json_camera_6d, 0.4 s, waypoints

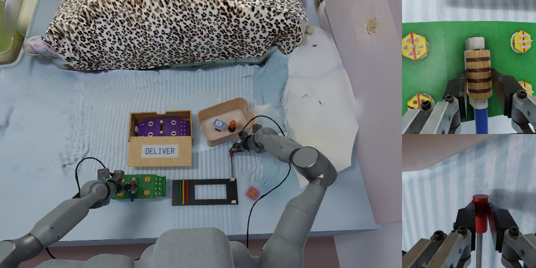R 164 93 1476, -41 29 86, 91 16 38, 17. L -331 252 1334, 26 13 96, 96 -13 -24, 26. Camera 1418, -1 -40 -91
{"right": {"position": [0.164, 0.093, 1.476], "rotation": [0.025, -0.943, 0.332, 0.910, 0.159, 0.383], "gripper": 0.017}, "left": {"position": [-0.331, 0.252, 1.334], "rotation": [-0.097, -0.983, 0.158, 0.961, -0.133, -0.241], "gripper": 0.026}}

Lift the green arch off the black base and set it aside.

{"right": {"position": [0.164, 0.093, 1.476], "rotation": [0.026, -0.943, 0.332, 0.910, 0.160, 0.383], "gripper": 0.000}, "left": {"position": [-0.333, 0.266, 1.361], "rotation": [-0.100, -0.981, 0.164, 0.961, -0.138, -0.240], "gripper": 0.000}}
